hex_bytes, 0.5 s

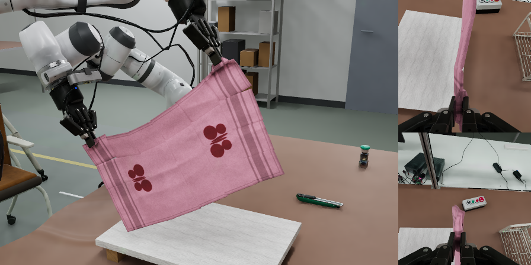R 39 150 997, 46 81 -37, -46 -14 -88, 11. L -287 391 1125, 48 83 -29, -37 -11 -92, 12. Camera 757, 0 31 95, 100 0 0

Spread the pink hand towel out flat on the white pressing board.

6E7A59E7073D56178AFFF8699D57676BB3C8842FFF
